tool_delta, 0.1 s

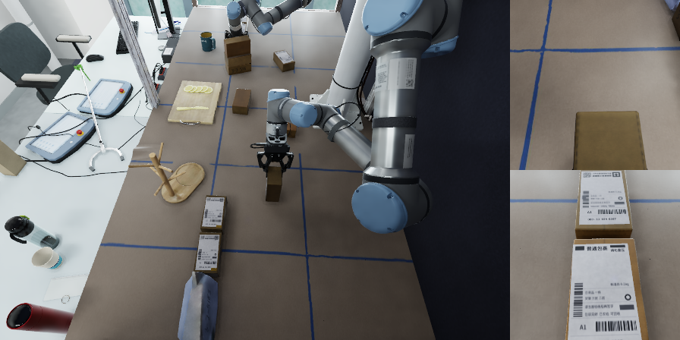R -101 923 1649, 2 87 49, 100 0 -4, 88. L 88 858 572, 0 88 -48, -100 1 3, 55. Camera 1003, 1 82 57, 100 -1 0

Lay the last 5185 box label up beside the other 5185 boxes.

R500500500 L480507476476503540460
